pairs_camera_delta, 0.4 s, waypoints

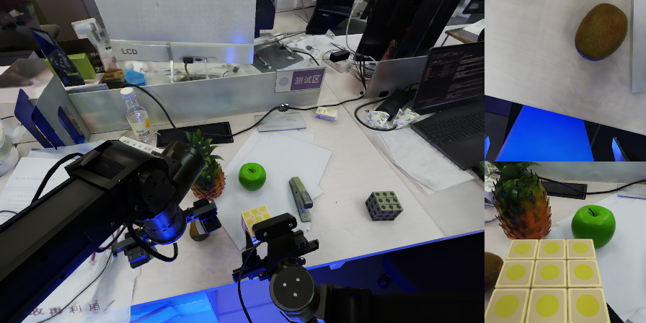R 39 147 517, -33 -48 81, 94 -26 23, 56. L -123 152 464, -5 55 83, 90 -34 28, 81. Camera 603, 0 -65 -76

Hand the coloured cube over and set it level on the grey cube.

R: position x=+92 y=-50 z=+29 rotation rx=-0.4 ry=+5.5 rz=+4.8 grip=-11 | L: position x=-105 y=+8 z=-24 rotation rx=+11.2 ry=-2.5 rz=+6.4 grip=+4
